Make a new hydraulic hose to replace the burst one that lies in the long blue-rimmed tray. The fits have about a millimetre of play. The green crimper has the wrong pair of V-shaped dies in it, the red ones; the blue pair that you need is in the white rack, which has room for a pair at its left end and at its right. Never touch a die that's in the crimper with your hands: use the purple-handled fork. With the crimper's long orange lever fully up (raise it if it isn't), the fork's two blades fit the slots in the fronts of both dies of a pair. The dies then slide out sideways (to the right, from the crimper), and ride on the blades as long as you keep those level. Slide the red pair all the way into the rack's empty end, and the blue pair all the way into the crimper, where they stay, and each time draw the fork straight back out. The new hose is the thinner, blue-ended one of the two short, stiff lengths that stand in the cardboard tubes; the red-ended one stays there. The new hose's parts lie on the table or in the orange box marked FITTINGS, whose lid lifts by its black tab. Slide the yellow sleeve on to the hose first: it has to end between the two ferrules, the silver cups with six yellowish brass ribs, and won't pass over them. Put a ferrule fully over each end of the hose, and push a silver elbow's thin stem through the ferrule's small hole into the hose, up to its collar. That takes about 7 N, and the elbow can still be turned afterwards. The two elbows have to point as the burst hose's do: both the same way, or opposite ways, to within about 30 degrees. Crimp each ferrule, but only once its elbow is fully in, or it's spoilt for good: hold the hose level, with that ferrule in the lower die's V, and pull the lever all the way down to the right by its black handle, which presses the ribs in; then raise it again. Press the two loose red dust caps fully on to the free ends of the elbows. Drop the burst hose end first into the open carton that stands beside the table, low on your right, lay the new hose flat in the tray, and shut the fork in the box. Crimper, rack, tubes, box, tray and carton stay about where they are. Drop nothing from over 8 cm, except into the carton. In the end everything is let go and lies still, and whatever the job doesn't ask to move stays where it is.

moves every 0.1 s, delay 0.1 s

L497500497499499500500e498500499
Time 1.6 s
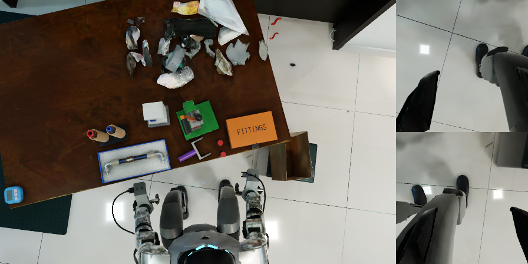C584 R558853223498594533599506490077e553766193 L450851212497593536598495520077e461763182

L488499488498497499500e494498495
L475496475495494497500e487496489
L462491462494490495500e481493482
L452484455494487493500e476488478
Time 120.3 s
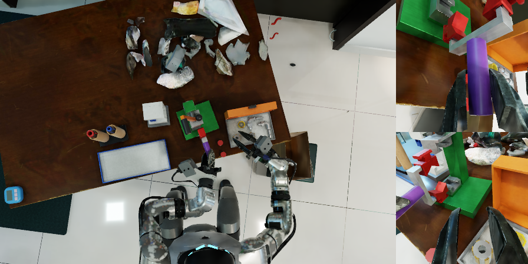C584 R538773272422513561563518576026e571755200 L514777259510539591566429524020e469757207

L489501492
L490501492
L491502493
L492502493
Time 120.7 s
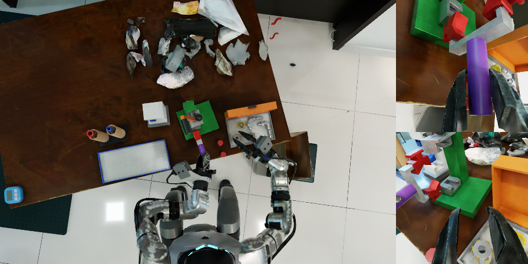C584 R538773272422513561563518576026e571755200 L510777258510539591566428523020e464756206

L492502494
L493501494
L493501494
L494502494
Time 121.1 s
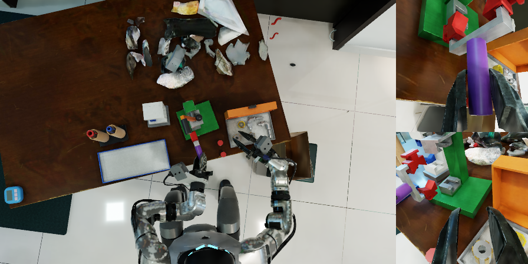C584 R538773272422513561563518576026e571755200 L508776256511539591565428523020e461756205

L494502495
L495502495
L495502496
L496502496
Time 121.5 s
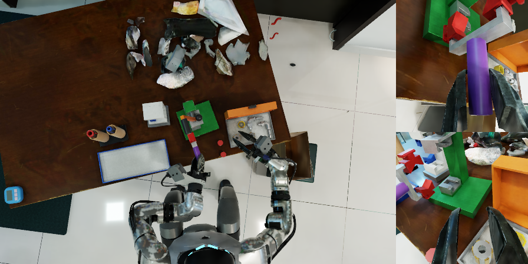C584 R538773272422513561563518576026e571755200 L506777256511539591565428523020e460756205

L496502496
L496502495
L496502495
L496502495
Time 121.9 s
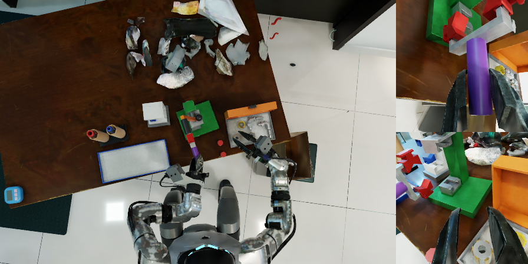C584 R538773272422513561563518576026e571755200 L505776255511539591565428523020e459755204

L496502496
L496502496
L496502496
L496503496
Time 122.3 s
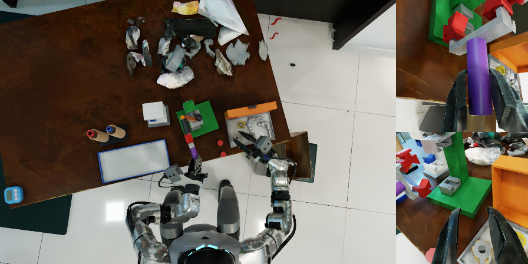C584 R538773272422513561563518576026e571755200 L504776255511539591565428523020e458755204

L496502496
L496502495
L496502496
L498502496
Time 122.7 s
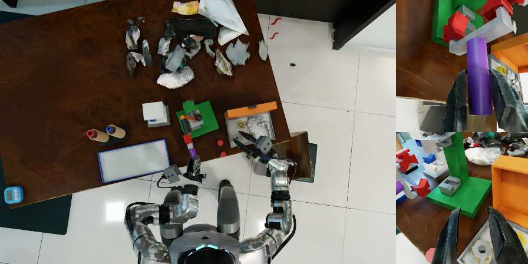C584 R538773272422513561563518576026e571755200 L502776254511539591565428523020e457755204

L499503497
L499503497
L499503497
L498503497
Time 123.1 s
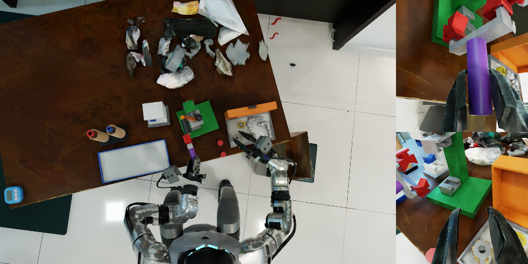C584 R538773272422513561563518576026e571755200 L502776254511539591565428523020e456755203

L498503497
L499503497
L499503497
L499503497
L499503497
L499503497
L499503497
L499502497
L499501498
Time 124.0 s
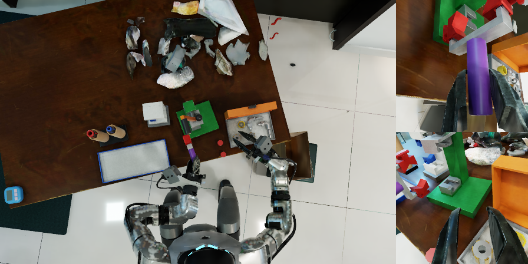C584 R538773272422513561563518576026e571755200 L502777254511540591565428523020e456755203

hold
L499500501e500500500
L498499505501500502490e499500499
L496498512502500504490e498500498
L493498519503500506490e497500497
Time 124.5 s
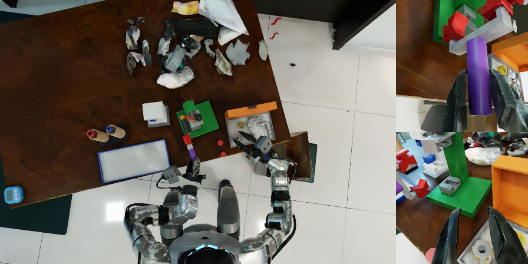C584 R538773272422513561563518576026e571755200 L502776255511538592567429522020e456755203

L491499524503501507490e496500496
L488499527503502508490e495500495
L486500529502503507490e494500495
L484502530500504506490e494499495
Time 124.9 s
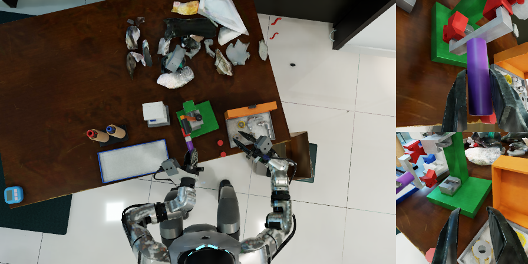C584 R538773272422513561563518576026e571755200 L499776263511536593573434517020e454755201

L482503529498504504490e494499494
L480504527497505502490e493499494
L478504524497506499490e493499494
L478502521496506497490e493498494
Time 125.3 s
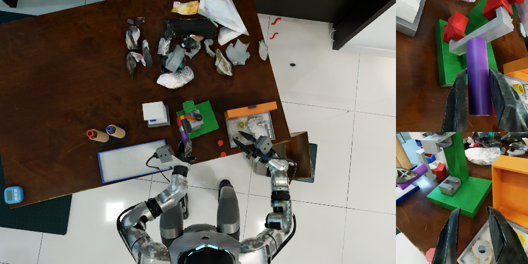C584 R538773272422513561563518576026e571755200 L494778271515538591577437514020e452755199

L479500516496506494490e493498494
L481498512497506492490e494498494
L483496509498505491490e494498495
L486494507499504491490e495498496
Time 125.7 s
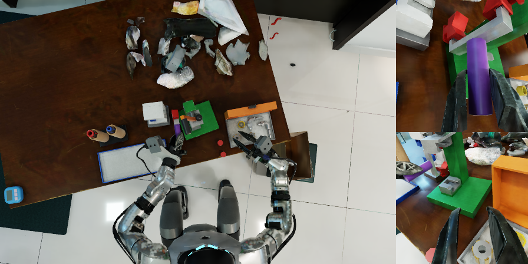C584 R538773272422513561563518576026e571755200 L487779276526541587573433510020e450755196

L489493505499503492490e496498497
L492493503499501494490e497499498
L495494502500500496490e498499499
L497495502
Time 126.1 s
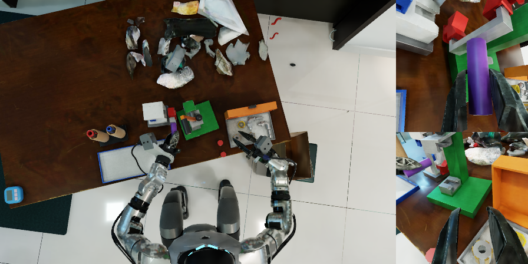C584 R538773272422513561563518576026e571755200 L484778277531541586570429509020e449755195

L498496502
L498496502
L498496502
L498496502
L498496502
L498496502
L498496502
L498496502
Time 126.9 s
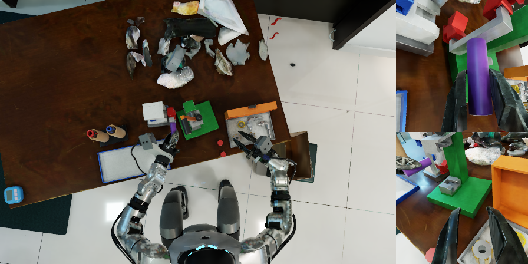C584 R538773272422513561563518576026e571755200 L484778277531541586569429509020e449754195

L498496501
L499497501
L500498501
hold
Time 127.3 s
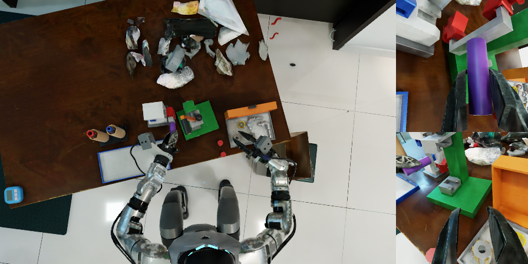C584 R538773272422513561563518576026e571755200 L484778277531540586568428509020e449754195

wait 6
L499498500
L498498500
L497498499
L496499499
L495499499
L495500498
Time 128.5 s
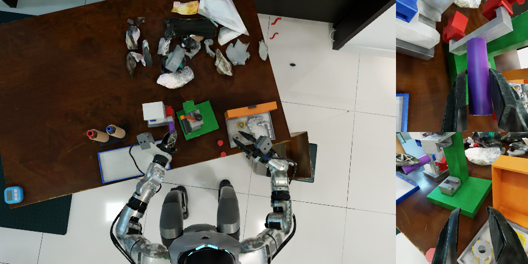C584 R538773272422513561563518576026e571755200 L483777277531539587568427509020e448754195

L493501497
L492501497
L493501498e501503495
L494501498500499501490e502504494
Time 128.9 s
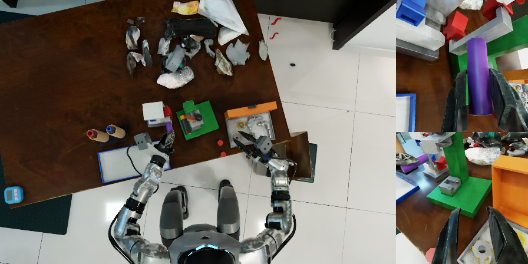C584 R538773272422513561563518576026e571755200 L481777277531539586568427509020e447753194

L493501497
L491501497
L492501497
L493501498
